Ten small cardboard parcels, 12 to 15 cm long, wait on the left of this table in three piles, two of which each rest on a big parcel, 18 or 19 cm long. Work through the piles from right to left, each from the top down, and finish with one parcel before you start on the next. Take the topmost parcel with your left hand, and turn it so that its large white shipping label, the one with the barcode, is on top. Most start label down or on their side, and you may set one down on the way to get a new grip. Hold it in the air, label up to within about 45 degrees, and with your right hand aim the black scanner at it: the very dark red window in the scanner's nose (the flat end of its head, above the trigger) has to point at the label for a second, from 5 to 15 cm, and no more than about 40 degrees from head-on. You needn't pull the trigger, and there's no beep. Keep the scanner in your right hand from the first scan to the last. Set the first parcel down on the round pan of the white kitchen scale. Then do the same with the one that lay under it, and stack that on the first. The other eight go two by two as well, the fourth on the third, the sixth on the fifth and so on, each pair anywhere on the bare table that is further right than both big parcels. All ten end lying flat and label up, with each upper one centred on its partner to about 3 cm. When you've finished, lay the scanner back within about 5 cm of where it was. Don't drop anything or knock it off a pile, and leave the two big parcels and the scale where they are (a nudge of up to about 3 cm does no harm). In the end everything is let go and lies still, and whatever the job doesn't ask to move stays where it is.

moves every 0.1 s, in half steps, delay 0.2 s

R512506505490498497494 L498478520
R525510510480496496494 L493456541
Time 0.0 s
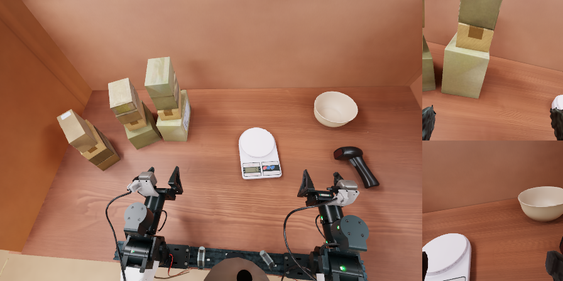C560 R569658308504509600598517494091 L447660318514506599597478487092

R521504510481492494500 L495458541
R511486511485484491500 L494438543496500502500
R511482513485480489500 L494422549495500506500
R517486517481480488500 L491408557495498508500
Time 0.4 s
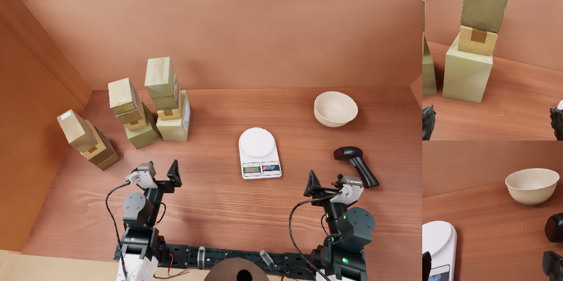C560 R575663309507522597598517490087 L446657324513512598597477490092

R505486514487480487500 L494426543499498508500
R505488512487478487500 L494434543497498510500
R511488511483480487500 L492436551491496515500
R521490514479482488500 L490422565491494517500
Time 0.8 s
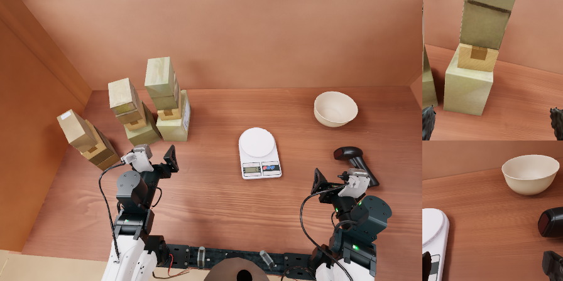C560 R579665311502537593599513493087 L445647333512521597597479492092

R513484513487484487500 L490432549497494514500
R515486513489484485500 L492432547499492514500
R521488512485484485500 L492430553497492514500
R529492516481484486500 L494420567499492516500
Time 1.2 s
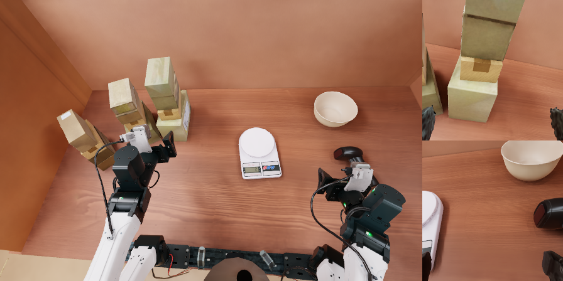C560 R582666312499548588599511496087 L444642341508529595598483497092

R521488514489486487500 L494434549501494514500
R523488514489484485500 L494436547501494514500
R527492514483484487500 L494430551501494514500
R538490519481484486500 L495416563501494516500
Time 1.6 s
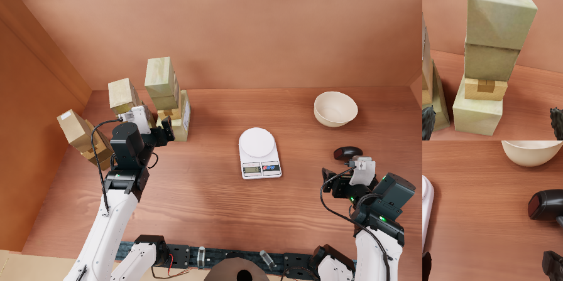C560 R586669313496560580600509499087 L443634350504534594599488500092

R529490516489486487500 L496432547503496514500
R536492517489486485500 L496432547505496514500
R542496517483488485500 L494430549503496514500
R550500520477486486500 L493420561501494516500
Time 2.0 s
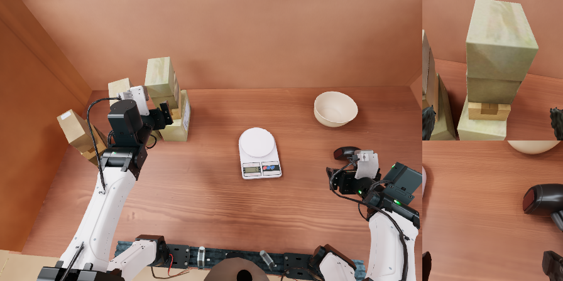C560 R591670315492571570600507504087 L442624360499536593600493503092

R542496517485490485500 L496434545503496514500
R554502523481486484500 L498454524507498509500
R568508526473484484500 L499474506505500508500
R565508527477486486500 L500480502504500506500
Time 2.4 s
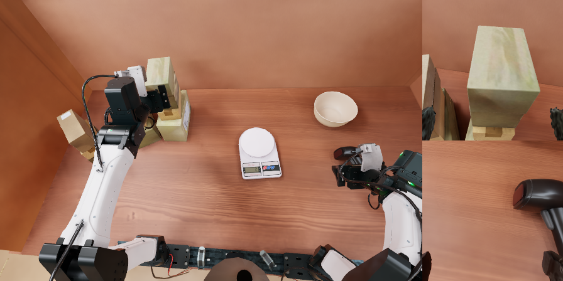C560 R598672318490580559599506509087 L441618367496536593600497505092

R568508526479486484500 L500478504504500506500
R566506524477484486500 L500480502504500506500
R569508528477484486500 L500478502504500506500
R552506520485488487500 L502484502
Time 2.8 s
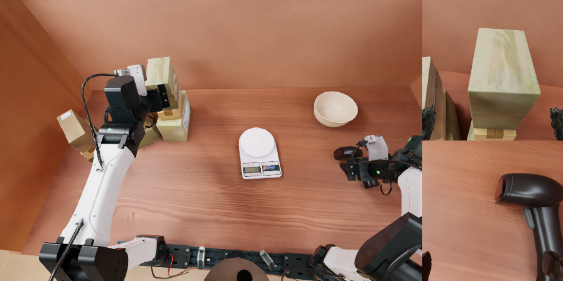C560 R608675322489589545599504514087 L441617367496536593600499505092

R543504514489490489500 L502488502
R539502513487490491500
R539504515487490493500
R533506511489492493500
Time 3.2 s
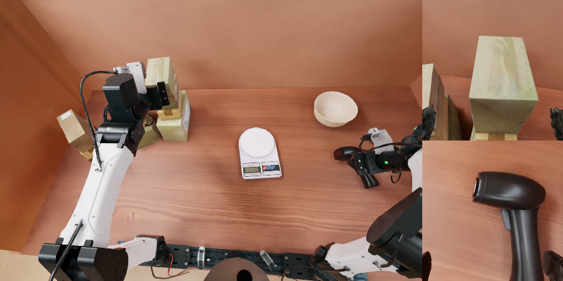C560 R614676325491593536598503519087 L441615367495534594600500505092

R529504510492492495500
R525502508494494495500
R525502510494494495500
R525504508494494497500
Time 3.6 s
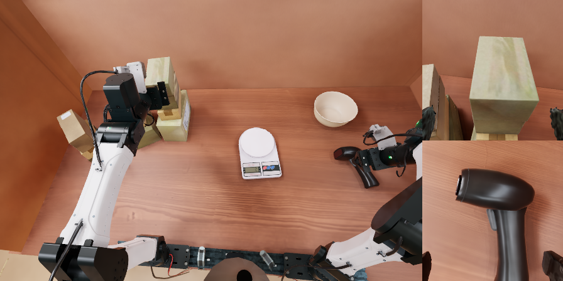C560 R617677326492595531598502521087 L441615367495534594600500505092

R523504508494494497500
R517502507496494496500
R512500503
R508498503
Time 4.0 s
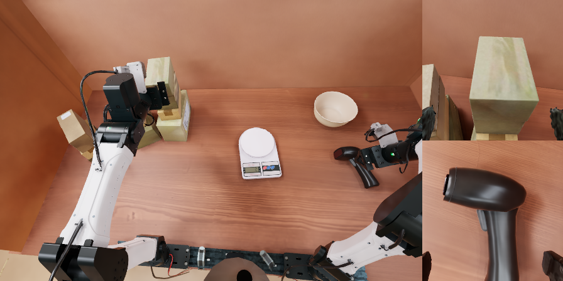C560 R620678327493596528597501523087 L441615367495534594600500505092

R506498503
R506498503
R506498503
R504500504
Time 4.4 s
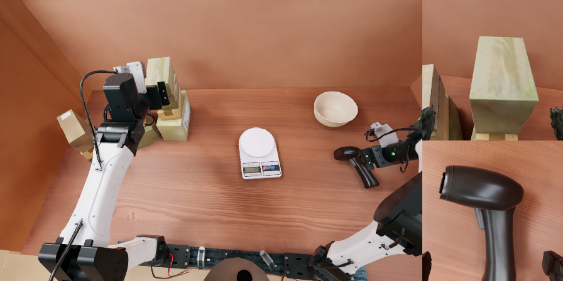C560 R620677327493596528597500523087 L441615367495534594600500505092

hold
hold
hold
hold
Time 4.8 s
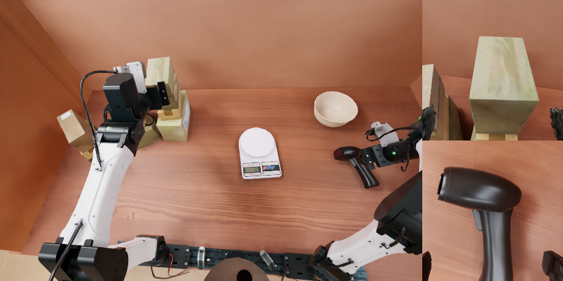C560 R620678327493596527597500524087 L441615367495534594600500505092

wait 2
R504520500 L503502530
R510540501 L505502560
R508548497 L507506564
R497570492 L508508568
R491580489497500506500 L508500568504500500500
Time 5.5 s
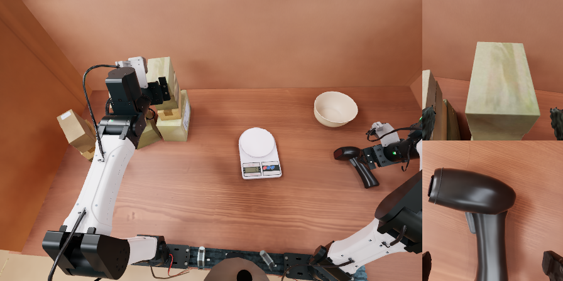C560 R623680328494596529597499524087 L442616375495536593600501505092

R489572489497500506500 L505496558506500499500
R487568487495500506500 L504508546
R487558491 L501512536504500500500
R485556489 L503510532
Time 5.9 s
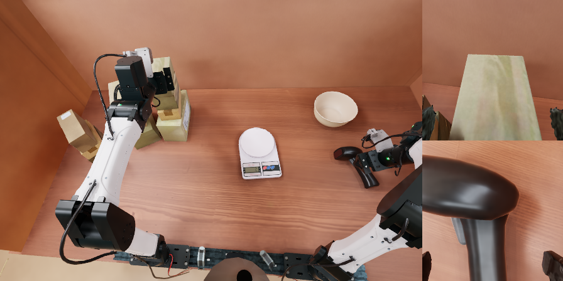C560 R624691328494596528597499523087 L443618385495535594600500505092

R483542487 L502508520
R485536489 L501506512
R487534493 L501504506
R487538491 L500504504
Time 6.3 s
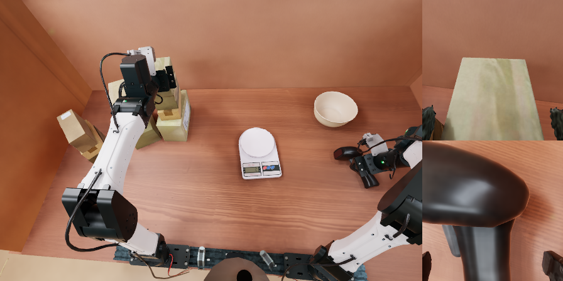C560 R624696328494596528597499523087 L443620388495534594600500505092

R483538489 L500512502
R485530489 L500516500
R485524489 L500524500
R485518491 L500534498
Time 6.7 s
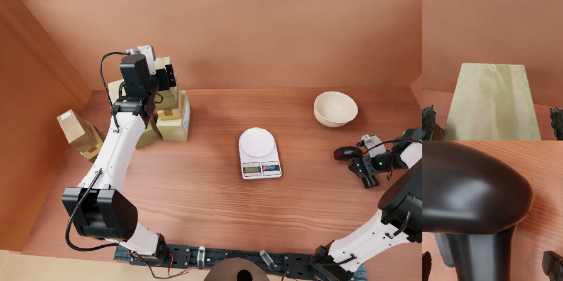C560 R623699328494596528597500523087 L443618389496532595600500505092

R485518491 L500540498
R485516491 L500538496
R485516491 L500528496
R487512493 L500522496
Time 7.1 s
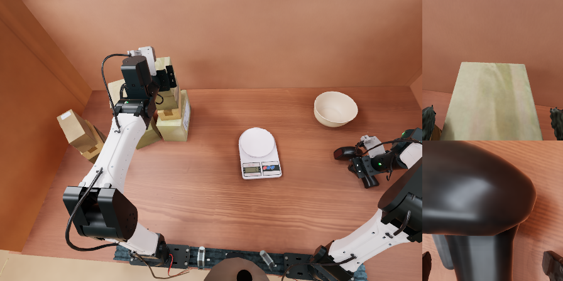C560 R623699328493596527597500523087 L443620389496532595600500505092

R494506499 L500522496
R496502500 L500518496
L500508498
hold
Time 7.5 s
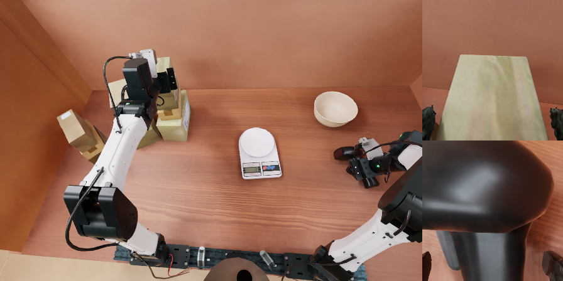C560 R622701327493596527597501523087 L443623389495534594600500505092

L500496498
L500496498
L500496498
L500496498
L500496498
L500496498
L500496498
L500496498
L500496498
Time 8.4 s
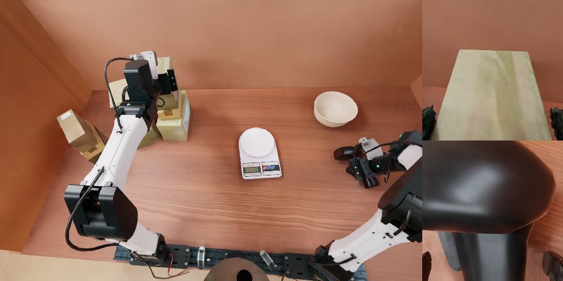C560 R622701327492596527597501524087 L443624389495534594600500505092

L500494498
L500494498
R500500500500500500460 L500524498
R500500500500500500460 L500554498
R500500500500500500460 L498560496498498500500
R500470498500500500461 L498542498
R500440498500500500462 L498512500
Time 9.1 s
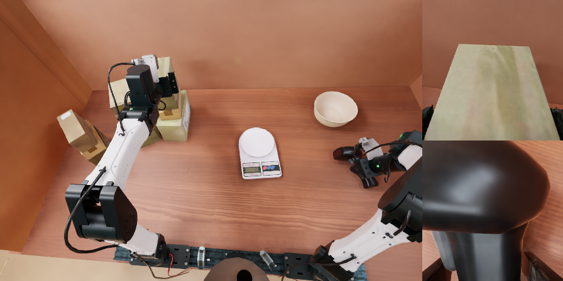C560 R622701327492596527597501524055 L443630388496532594600500505092

R502430504502500500462
R513404517517494490490
R520378528533486483490
R511364535544478480490
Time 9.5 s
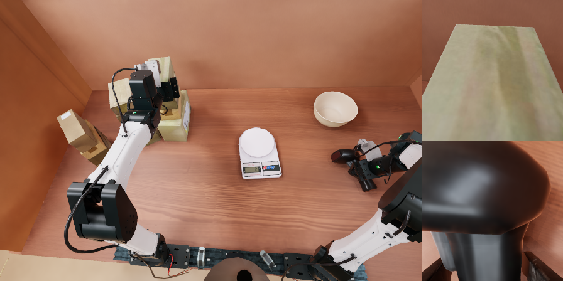C560 R619699324487597522597508523055 L443631388495533594600500505092

R501366536553470481490
R483378538553466483490
R467392535553464485490
R453398536551462486490 L500502500500500500469
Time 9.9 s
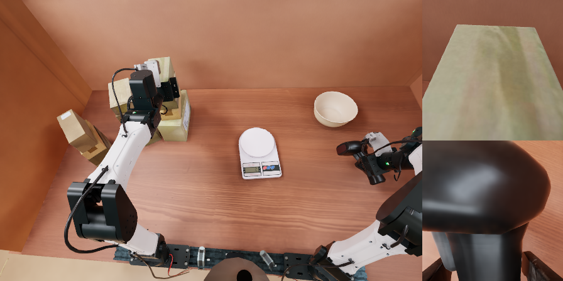C560 R619683328491590542593493535055 L443631388495533594600501505092

R443398539551462486490 L500502500500500500469
R456414530539472489490 L502502500500500500484
R445414535539470491490 L500468500508500499488
R435410542543468488490 L500432502514500499488
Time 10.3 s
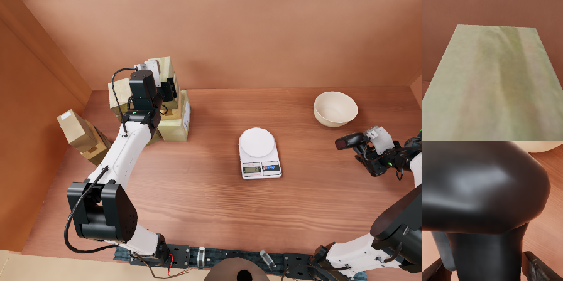C560 R614673332488581557587481545055 L443631388495533594600501505074

R420398549547464488490 L500414498507494489488
R408388552551462488490 L499396494500486482490
R412394548547466488490 L499400488500480474490
R413404540543470490490 L499420484500478472490
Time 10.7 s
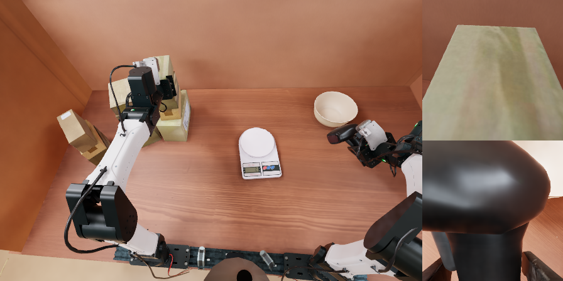C560 R605665339483570569579468552055 L443625387494536593600498508074

R425416533536474493490 L495450484496478472490
R426418530534476495490 L494462480494478472490
R426416532534476495490 L496462476492476473490
R424416531534478495490 L496468474492478473490
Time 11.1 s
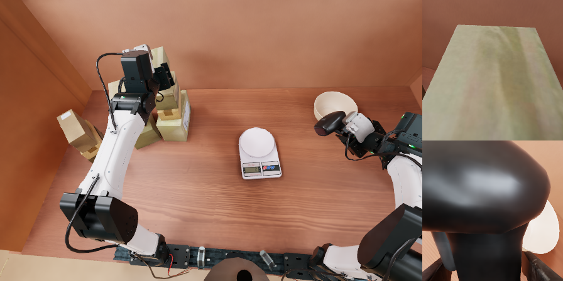C560 R592655347475557578568453556055 L444616382488544589597486520074

R422416531534478495490 L498470474494478472490
R422416529534478495490 L495480468492478473490
R422416529532478497490 L497482466490478473490
R422416527532478497490 L499484462490478473490
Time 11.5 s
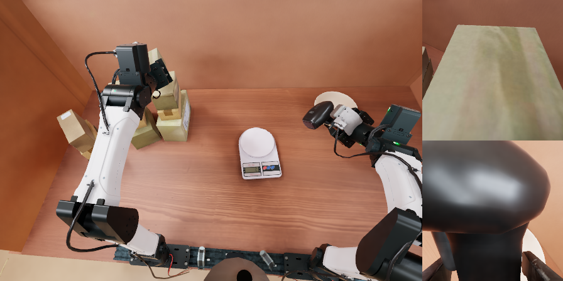C560 R581648354467546583559441556055 L444613374485553583592476531074

R422414527534480495490 L499484460492478473490
R422414529534480495490 L499490460492478473490
R447434517524486498490 L498488474496484480490
R450434520522486498490 L500486472498484480490
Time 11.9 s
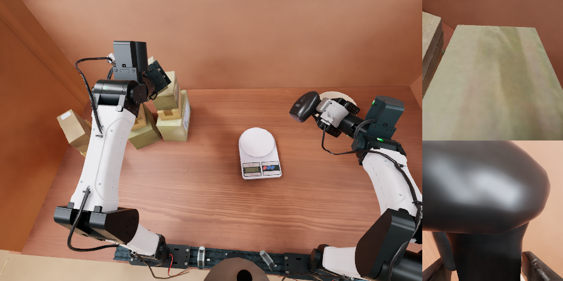C560 R571640359460535585551432553055 L444614367484562577586470542074

R446428529526486496490 L499492460494484478490
R431418538532480495490 L500496448490482475490
R452426528526486498490 L501480464498486480490
R454422528526486498490 L503480464500486478490
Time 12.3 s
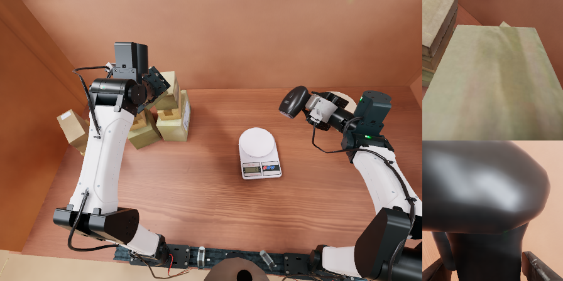C560 R562636363453528584545426550055 L443617361483570569579468552074

R447416533530486495490 L502490456498486476490
R433406540536482495490 L503504446492484473490
R429406540536480493490 L501518446490482473490
R431408538536480493490 L502536448483482471490
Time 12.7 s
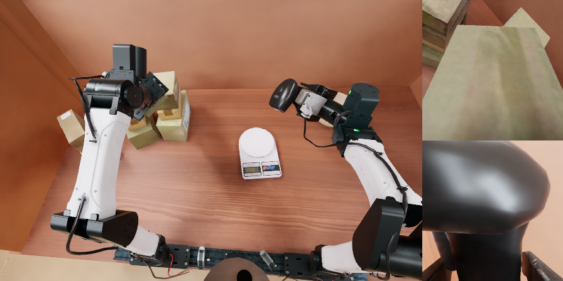C560 R553630368446519582540420545055 L444617355485574565571462559074

R433408536536480493490 L500546452482482471490
R433406534538480493490 L502554456480482472490
R433404534542478492490 L498556458480480472490
R436406532539480491490 L497554460482480473490
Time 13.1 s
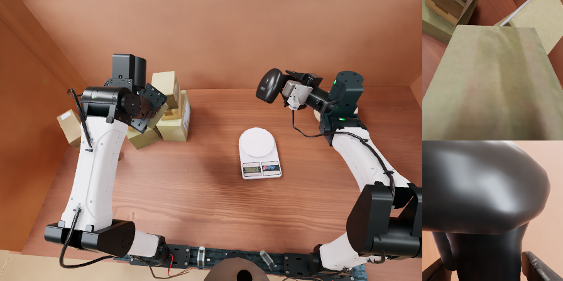C560 R542623375437510577533414538055 L445624347490582557562460568074

R438408527539480491490 L497560462480480472490
R436404528541478490490 L497566464479480470490
R442408523540480493490 L499560470482480473490
R463426509530488495490 L502566476480480472490
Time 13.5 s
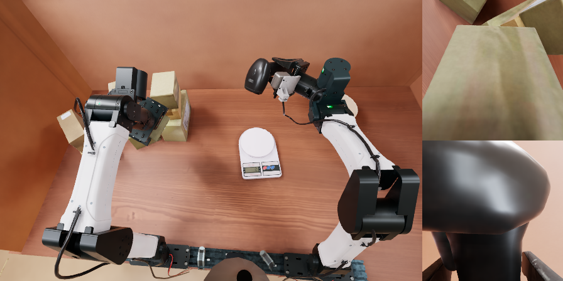C560 R531614383428500569525407527055 L444636340495590544549464579074

R482442498520494496490 L502570480479478470490
R492446495516500499490 L500562482482480473490
R496448496516500499490 L503566484480480474490
R496450498514502499490 L505572488478480472490
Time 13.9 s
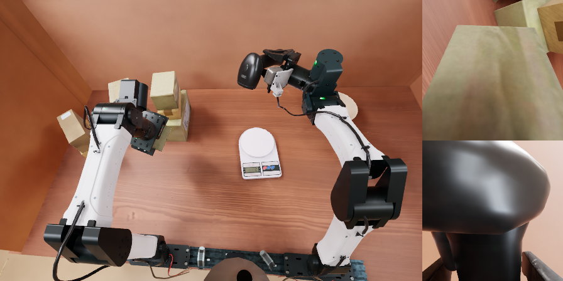C560 R528612384424498565523405523055 L444646337501594535538468587074

R496450498514502499490 L503564490478482474490
R496458498512502501490 L505574494474480472490
R498476498506502501490 L506584496469478471490
R500486498 L506570496474482476490
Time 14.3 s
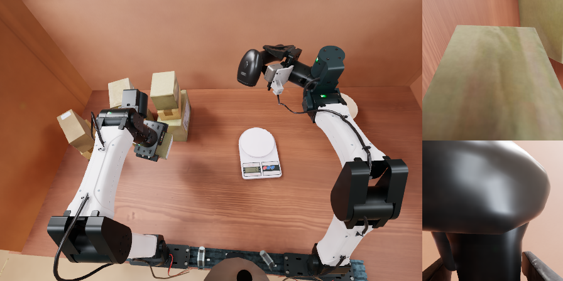C560 R527608383424495565522404519055 L444657335510596525525474593074

R502488498 L506568496472480474490
R502488500 L506568497471476470490
R502488498 L504576496465472467490
R502490498 L507574493461470465490
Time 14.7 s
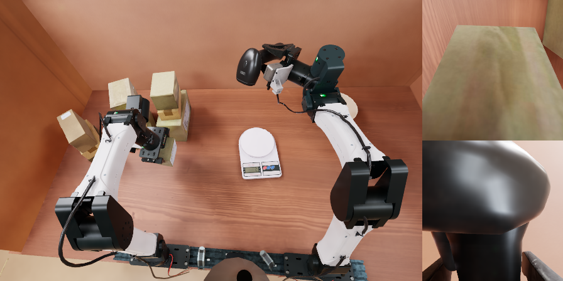C560 R527607383424495565522404518055 L445666335517597515515482597074

R502492498 L508548495472478472490
R502494498 L508538495482484479490
R500494496 L506532496489490485490
R500494496 L503538494489490487490
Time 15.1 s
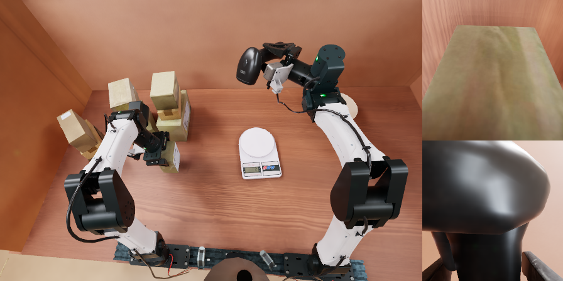C560 R527607384425494565522404517055 L445675335527596504504495600074

R500494496 L501538494489492489490
R500494496 L501534494489492491490
R500496496 L501532494489492491490
R500494496 L499530494489492491490
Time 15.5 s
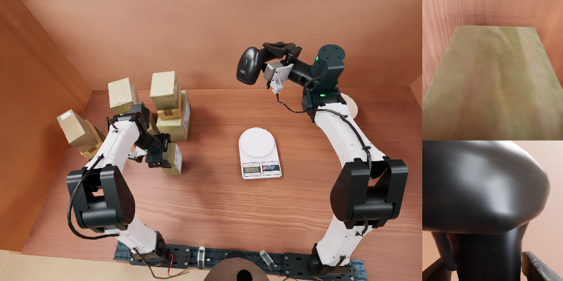C560 R527607384425494566523404518055 L446679335529596503502497600074

R500494496 L499532492489494491490
R500496496 L499530494489494491490
R500496498 L499524494491494493490
L499518494491494493490
